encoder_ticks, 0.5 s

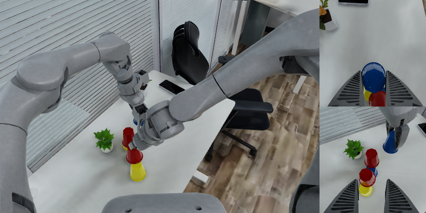R joints 50 -21 -129 -129 150 2 -47, 447 73 205, 43 25 -87, 50 -87 0, 71. L joints -29 16 113 -55 -97 65 -12, 638 84 164, 17 -15 -97, -65 -76 0, 59. Camera -56 3 899, 71 -1 -71, -2 -100 -2
2615,1810,580,576,3758,2069,1518,71,1721,2232,3338,1421,944,2783,1909,59

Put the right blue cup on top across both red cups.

2757,1690,558,468,3796,2005,1537,72,1659,2233,3334,1415,942,2834,1877,56
